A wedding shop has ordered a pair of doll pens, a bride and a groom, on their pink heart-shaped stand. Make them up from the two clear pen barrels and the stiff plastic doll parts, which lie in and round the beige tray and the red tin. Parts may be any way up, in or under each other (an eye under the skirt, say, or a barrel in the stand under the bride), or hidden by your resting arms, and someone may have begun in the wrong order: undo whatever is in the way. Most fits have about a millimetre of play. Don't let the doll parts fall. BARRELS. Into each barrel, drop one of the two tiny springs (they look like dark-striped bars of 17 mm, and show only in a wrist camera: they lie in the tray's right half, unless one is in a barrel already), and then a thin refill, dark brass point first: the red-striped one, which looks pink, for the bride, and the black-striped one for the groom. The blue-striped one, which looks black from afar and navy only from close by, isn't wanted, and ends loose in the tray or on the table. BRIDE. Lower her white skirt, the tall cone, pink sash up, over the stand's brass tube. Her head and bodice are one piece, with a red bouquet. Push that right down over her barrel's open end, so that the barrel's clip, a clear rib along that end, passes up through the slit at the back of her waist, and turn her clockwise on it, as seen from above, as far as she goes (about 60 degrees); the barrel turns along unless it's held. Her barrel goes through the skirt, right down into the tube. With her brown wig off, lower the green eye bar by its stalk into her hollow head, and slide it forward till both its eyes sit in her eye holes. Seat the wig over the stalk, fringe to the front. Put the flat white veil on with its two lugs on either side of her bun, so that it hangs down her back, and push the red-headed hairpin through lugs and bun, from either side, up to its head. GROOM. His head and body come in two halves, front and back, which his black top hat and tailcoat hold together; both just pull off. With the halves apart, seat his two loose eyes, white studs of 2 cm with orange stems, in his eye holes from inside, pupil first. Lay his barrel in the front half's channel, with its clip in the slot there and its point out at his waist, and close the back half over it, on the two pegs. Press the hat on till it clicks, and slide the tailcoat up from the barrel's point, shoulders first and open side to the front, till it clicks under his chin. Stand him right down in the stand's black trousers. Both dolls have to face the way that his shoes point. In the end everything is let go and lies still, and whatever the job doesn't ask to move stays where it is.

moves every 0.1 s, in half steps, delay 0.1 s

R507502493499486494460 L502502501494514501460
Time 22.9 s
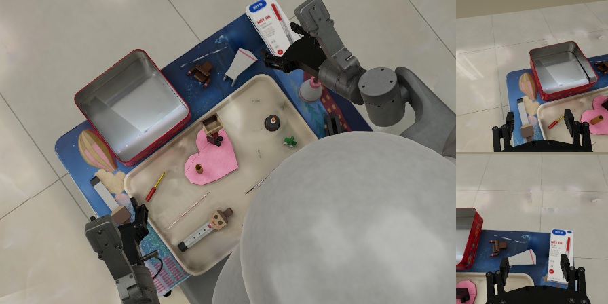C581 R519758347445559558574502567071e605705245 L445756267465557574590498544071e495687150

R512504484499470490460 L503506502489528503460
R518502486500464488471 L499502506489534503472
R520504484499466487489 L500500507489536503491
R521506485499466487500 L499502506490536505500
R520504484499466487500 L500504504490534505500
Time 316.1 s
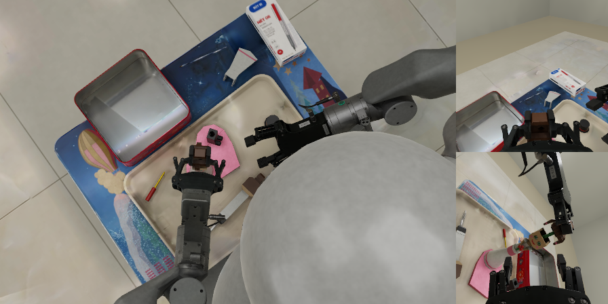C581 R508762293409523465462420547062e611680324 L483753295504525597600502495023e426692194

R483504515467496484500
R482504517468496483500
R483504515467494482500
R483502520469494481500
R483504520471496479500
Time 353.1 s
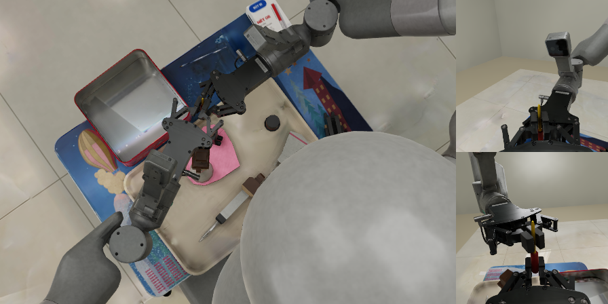C581 R483743307421503439439504579009e589684332 L486733313542500591591500458010e420686202

hold
hold
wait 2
L491500480
L485500467
L486504463
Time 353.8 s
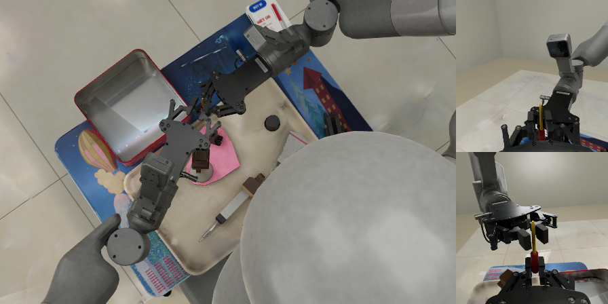C581 R483743307421503439439504579009e589684332 L484732312542500591591500458015e420685201

L496504476
L498504480
L499502478
L497504479
L499502483
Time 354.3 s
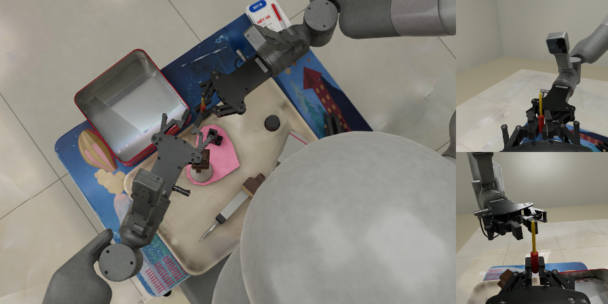C581 R483743307421503439439504579009e589684332 L481733306541500591591500459015e419683197

L501502484
L501502484
L501502484
L501502484
L503502488
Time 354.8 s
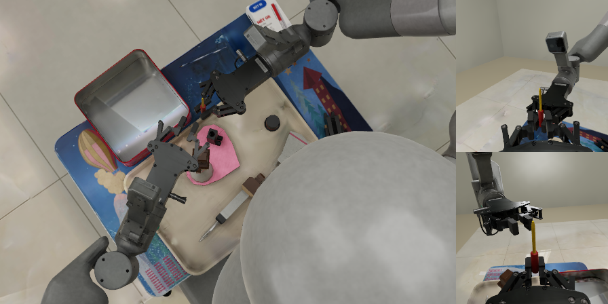C581 R483743307421503439439504579009e589684332 L480733303541500591591500459015e419681195

L504504493
L506502494
L505502496
L505502496
L505502496
L502502497
hold
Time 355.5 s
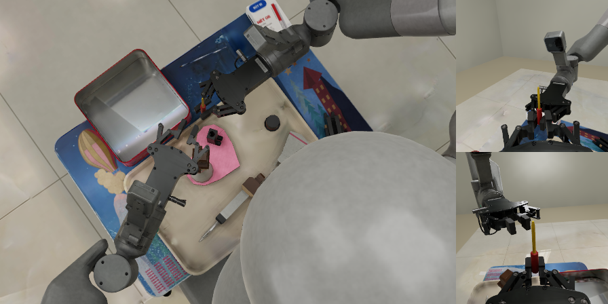C581 R483743307421503439439504579009e589684332 L480733302542500591591500458015e419681194

hold
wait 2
R492476509 L485500524500500500523
R486454519 L466500550500500500523
R483440532 L455498564503500502515
R488460523 L468496544
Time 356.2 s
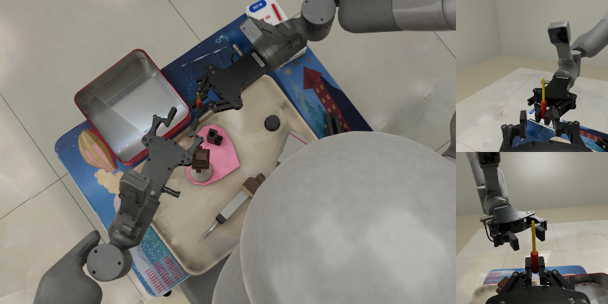C581 R481738308421503439439504579009e590682334 L477734308543500590590499457036e418681197

R488456523 L483496532507500511500
R486444526 L490498531511502521500
R482436533 L485496535512500522500
R481438531 L493496522512500522500
R481436531e510484504 L504496509513502525500
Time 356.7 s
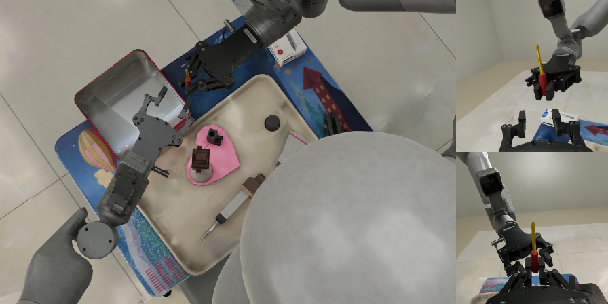C581 R477725314421503439439504579009e591676336 L474733315545500589588515455038e418683202

R483438532e508488503 L506496506511502524500
R491464518 L508496505512502526500e504506493
R499488506 L514494504516504531500e505506492
L515494502515504533500
R501500506 L515494502511504535500
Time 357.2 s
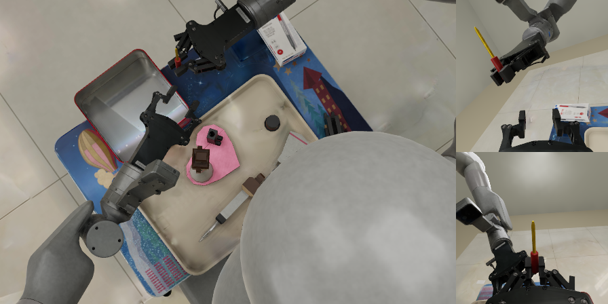C581 R474716318421503439439503579009e592674337 L478734315549502587578543454038e419683201

R501500506 L514492504511504535500
L514492504511506535500
L514492504511506535500
L513492501511506535500
L516492501511508535500
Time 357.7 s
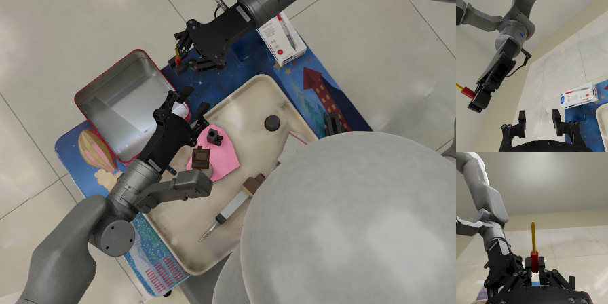C581 R474716319421503439439504579009e592674337 L483734314553512584556570455038e418681201

L516494501511510535500
L516496501511510535500
L516496501511510535500
L519496500509510534500
L519496500509510534500e500498500
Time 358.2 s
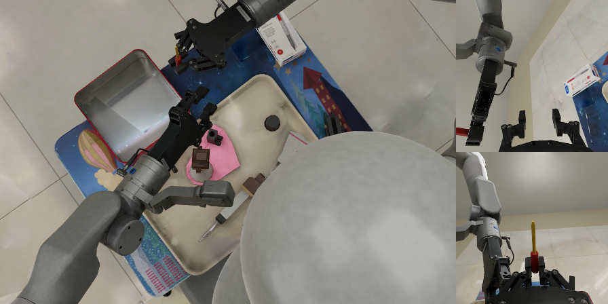C581 R474716319421503439439504579009e592674337 L487734314554523581525588459038e416679202

L519496500511512535500e500500500
L516494501510512532500
L518494502510514532500
L521494501509516534500
L519494500509516534500
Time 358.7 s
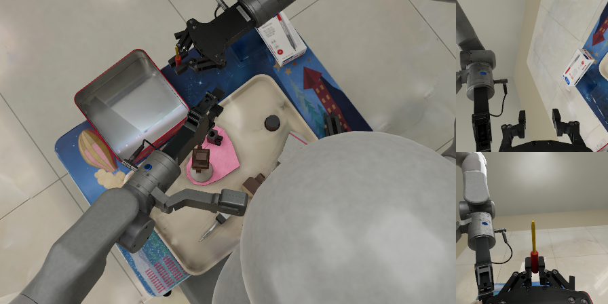C581 R474716319421503439439504579009e592674337 L492734313555534577490593466038e416677204

L519494500510514532500
L519496500510516532500
L522496499509518534500
L520494503508518533500
L521494501509520531500
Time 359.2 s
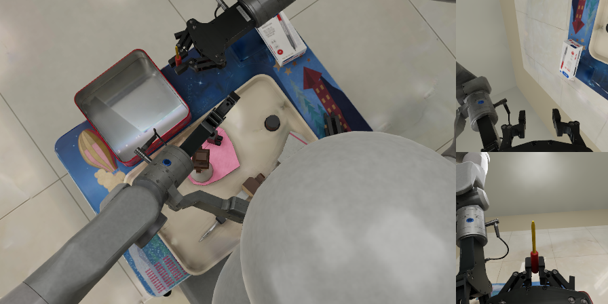C581 R474716319421503439439504579009e592674337 L497735312553546572457587477038e414675209

L521494501509520531500
L520496498506520532500
L522494499507522530500
L521494501509522531500e501498532
L519496500507524530500e503498533
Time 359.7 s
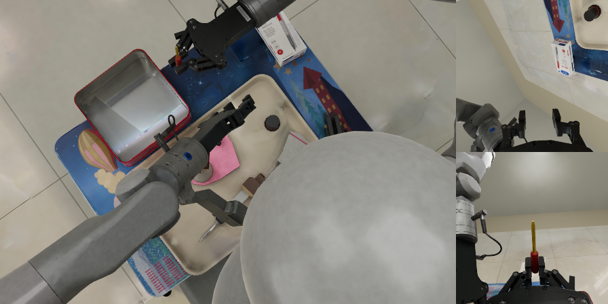C581 R474716319421503439439504579009e592674337 L501735312550557565430571492038e414672217

L521492501505524529500
L518492504507524530500
L521494501505526529500
L519496500503526530500
L520496503505526529500
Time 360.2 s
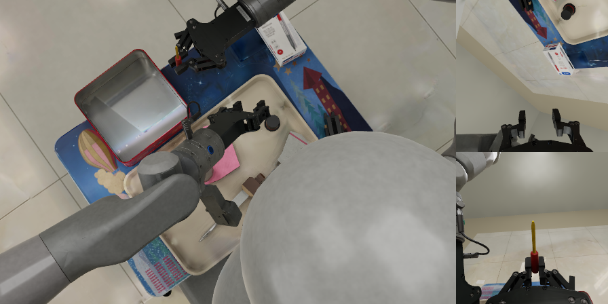C581 R474716319421503439439504579009e592674337 L506735311546569556413548512038e415669228

L518496502504526528500
L516498501501524529500
L515496502500526531500
L515498502498526529500
L514496504498526529500e527478559
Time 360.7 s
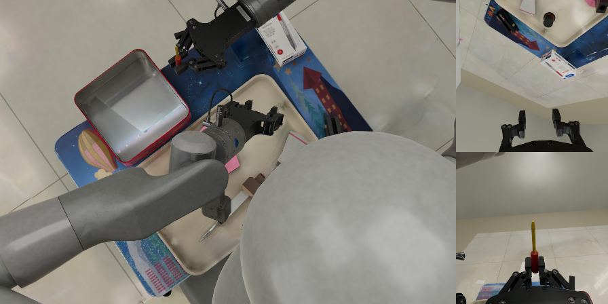C581 R474716319421503439439504579009e592674337 L511735310538580546409524534038e419664242

L515498502496526528500
L518504504497526527500
L518514502499526528500
L519540493498516518500
L517560487499508509500
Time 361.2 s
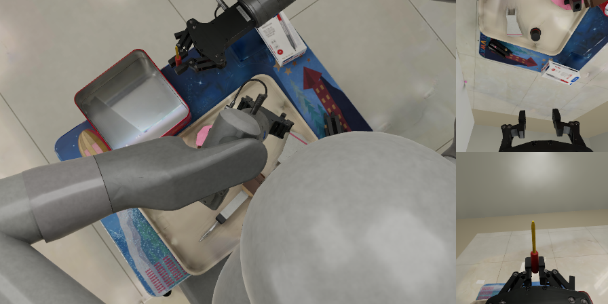C581 R474716319421503439439504579009e592674337 L515738309527589536416503554038e427659256

L514572481499504506500
L510546488
L510546488
L510560488
L514572478e514556492
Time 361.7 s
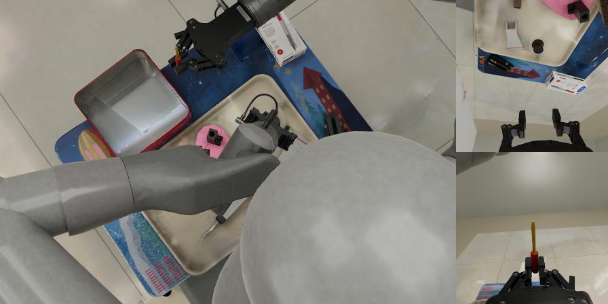C581 R474716319421503439439504579009e592674337 L517752306524590536417499556038e431666259

L512548484e510542492
L513548482
L514560485
L517572477
L512548484
